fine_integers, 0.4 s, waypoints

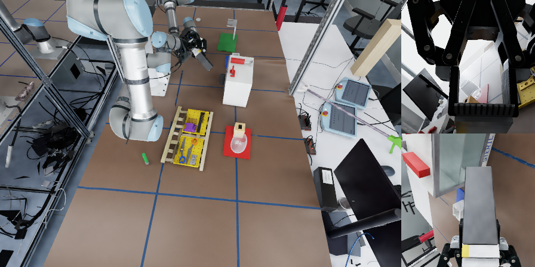R 306 16 272, 51 65 -56, -68 -10 -73, 42. L 351 8 230, 36 -91 -21, -70 -12 -71, 43. Camera 422 -1125 1014, -3 57 -82, 100 8 1
30610,1610,27171,-18208,11862,-1059,4233,35089,828,23032,12288,-19100,18028,4318

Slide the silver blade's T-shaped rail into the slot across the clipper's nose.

30576,1570,27164,-18229,11870,-1078,5645,35071,821,23027,12299,-19108,18025,283
